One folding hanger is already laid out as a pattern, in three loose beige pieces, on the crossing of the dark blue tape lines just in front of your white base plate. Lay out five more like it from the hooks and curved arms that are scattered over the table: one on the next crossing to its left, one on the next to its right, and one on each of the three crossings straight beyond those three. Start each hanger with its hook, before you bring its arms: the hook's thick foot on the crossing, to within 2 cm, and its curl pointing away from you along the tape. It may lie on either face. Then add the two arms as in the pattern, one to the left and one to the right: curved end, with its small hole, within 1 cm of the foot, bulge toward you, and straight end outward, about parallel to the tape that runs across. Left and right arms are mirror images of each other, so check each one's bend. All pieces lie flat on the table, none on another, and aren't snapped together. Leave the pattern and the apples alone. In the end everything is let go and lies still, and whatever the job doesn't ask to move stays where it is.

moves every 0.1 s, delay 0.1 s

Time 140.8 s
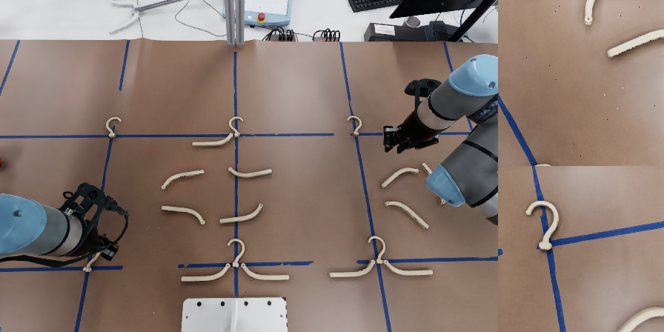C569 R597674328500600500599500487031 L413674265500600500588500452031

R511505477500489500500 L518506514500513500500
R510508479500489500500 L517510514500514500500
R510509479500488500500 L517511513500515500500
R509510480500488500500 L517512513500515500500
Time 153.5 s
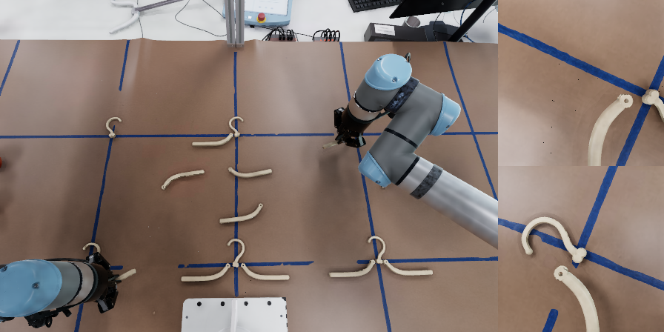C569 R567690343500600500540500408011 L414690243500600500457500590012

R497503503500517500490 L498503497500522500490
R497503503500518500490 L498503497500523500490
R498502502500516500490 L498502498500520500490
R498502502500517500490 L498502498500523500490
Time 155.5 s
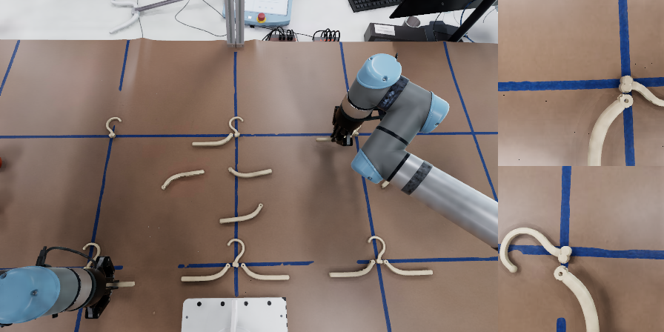C569 R564693346500600500506500400011 L412693240500600500501500600011

hold
R498502499 L501503503
R497505497 L503505506
R497509497 L504509506
R498512498 L505511507
R499513498 L504513505
R499513499 L503513503
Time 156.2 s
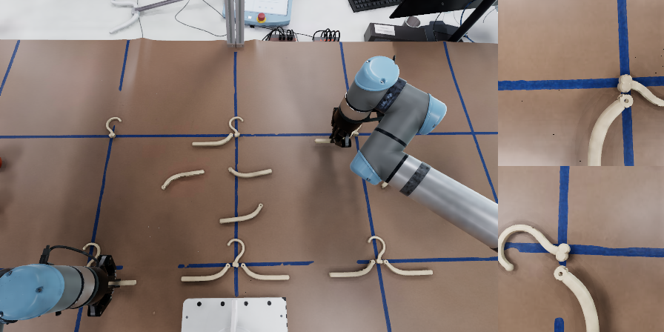C569 R563695346500600500506500400011 L412695241500600500501500600011

R500510499 L502510502
R500507500 L502506502
R500504500 L502503501
L502501501
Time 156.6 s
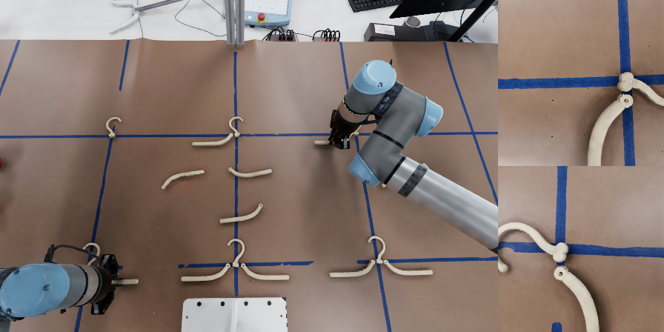C569 R563698346500600500506500400011 L412698242500600500501500600011

R500501500500500500514 L502501501500500500514
R500501500500500500514 L502501501500500500514
R500486500500500500514 L501486501500500500514
R500471500500500500514 L501471501500500500514
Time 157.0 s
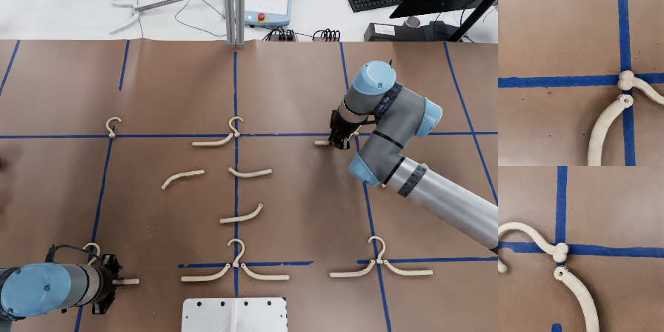C569 R563698346500600500506500400014 L413698242500600500501500600012

R509459494500499500507 L516459513500500500513
R519451489 L530452525
R528449483500498500500 L543450537
R534449479500497500500 L554449545
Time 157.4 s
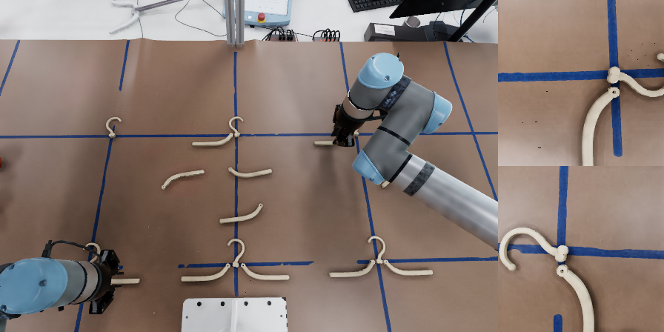C569 R564692345500600500507500400025 L414692243500600500501500600025

R537449477500496500507 L559448549500499500507
R529461482500497500507 L546460539500499500507
R529461481500497500507 L547460540500499500507
R530460481500497500507 L548459541500499500507
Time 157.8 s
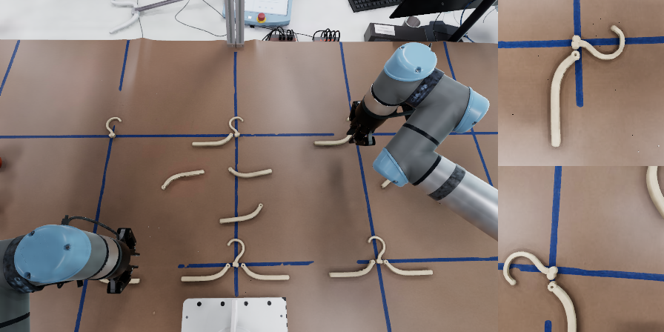C569 R572680340500600500509500400025 L427680254500600500501500600025

R533456479500497500500 L553456545
R536452477500496500500 L557453548500498500500
R538450476500496500500 L560451550
R529461481500497500500 L546462539
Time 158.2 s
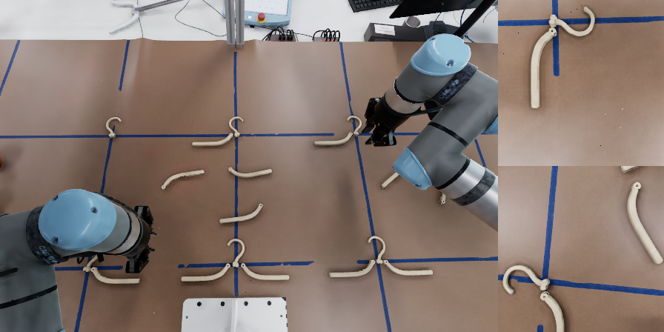C569 R579671336501600500512500401032 L439671264500600500500500600032

R523476485500497500500 L536476530
R516490490500497500500 L526490522
R513501492500497501500 L521500518500499500500
R511506493500496501500 L518505516
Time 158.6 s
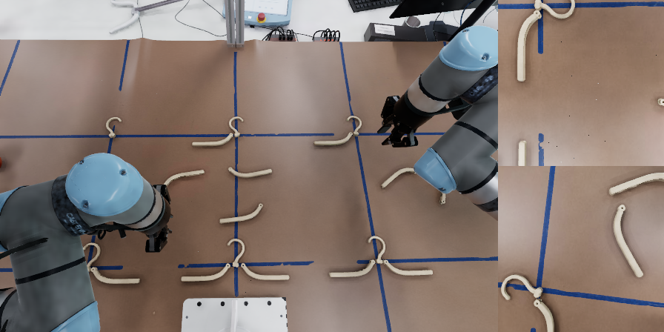C569 R586662331501600500515500401032 L450663274500600500499500600032

R510509494500496501500 L517508515500498500500
R509510494500496500500 L517510515
R509512494500496500500 L517510514
R509513494500496500500 L517511514
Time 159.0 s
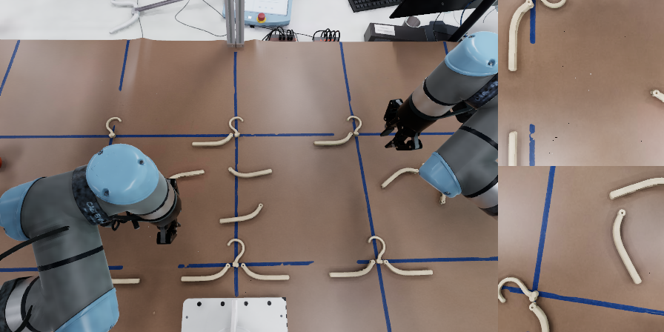C569 R588664330500600500518500402032 L455664278500600500498500600032

R510513494500496500500 L517511514500498500500
R510513494500496500500 L517511514
R510513494500496500500 L517511514
R510513494500496500500 L517511514
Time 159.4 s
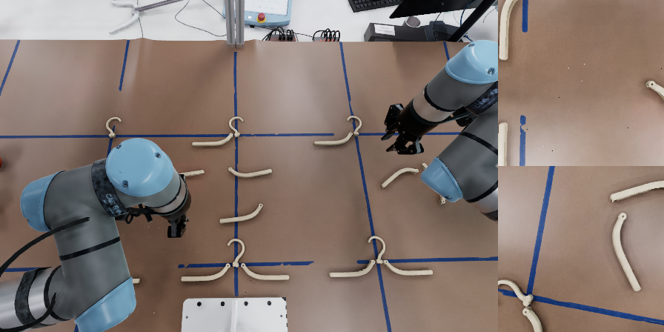C569 R590667329500600500522500402032 L459667281500600500497500600032

R509513494500496500500 L517511515500498500500
R509513494500496500500 L517511515
R509513494499496500500 L517511515
R509513494499496500500 L517511514500498500500
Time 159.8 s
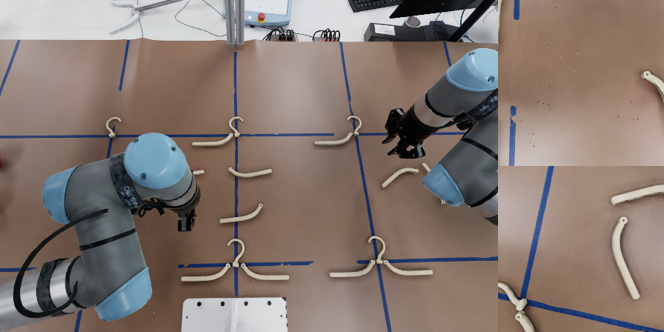C569 R592670328500600500525501403032 L463670285500600499495500600032

R510513494500496500500 L517511514
R510513494500496500500 L517511514
R510513494500496500500 L517511514500498500500
R510513494500496499500 L517511514
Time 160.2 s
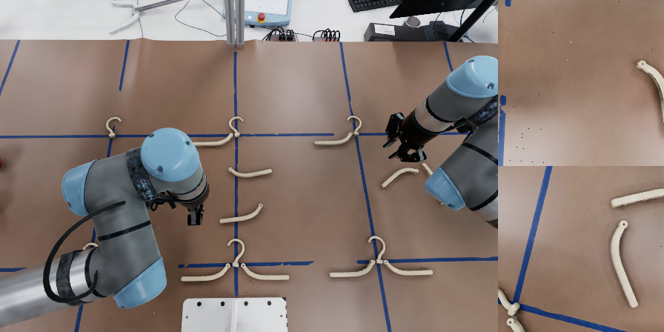C569 R594673327500600500528500404032 L466672288500600499494501600032

R509513494500496499500 L517511514
R509513494500495499500 L517511515500498500500
R509513494500495500500 L517511515
R509513494500495500500 L517511515
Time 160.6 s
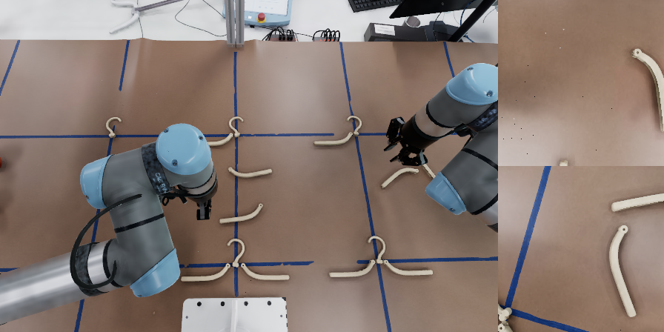C569 R596676325500600500531500405032 L471675292500600499493501600032

R510513494500496500500 L517511514500498500500
R510513494500496500500 L517511514
R510513494500496500500 L517511514
R510513494500496500500 L517510514501498500500
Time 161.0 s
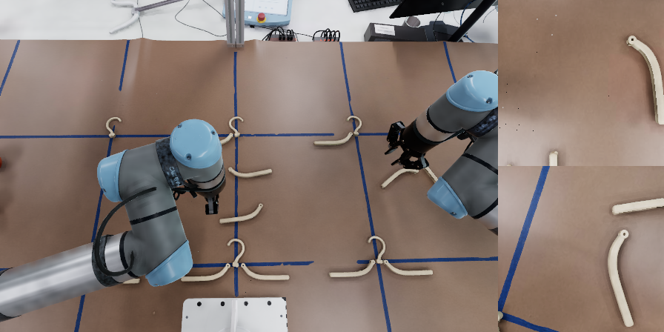C569 R598679324500600500535500406032 L474678295500600499492501600032

R510513494500496500500 L517510515
R509513494500496500500 L517510515
R509513494500496500500 L517511515500498500500
R509513494500496500500 L517511515
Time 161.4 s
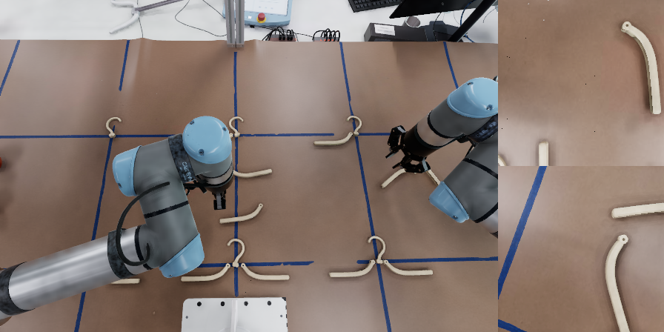C569 R600683323500600500538501408032 L479680299499600500490500600032

R509513494500496500500 L517511515
R509512494499496500500 L517511514500498499500
R509512494499496500500 L517511514
R509511494500496500500 L517511514
